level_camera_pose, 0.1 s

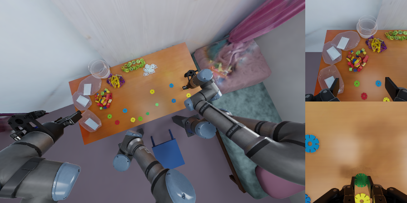R 305 851 207, 0 100 0, 94 0 35, 28. L -401 469 -21, -18 88 44, 93 1 35, 88. Camera 890, -1 100 10, 100 1 0
R576713302500600500594500535028 L400617245482588544593501535088

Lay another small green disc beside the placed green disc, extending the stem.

R575713302500600500594500535015
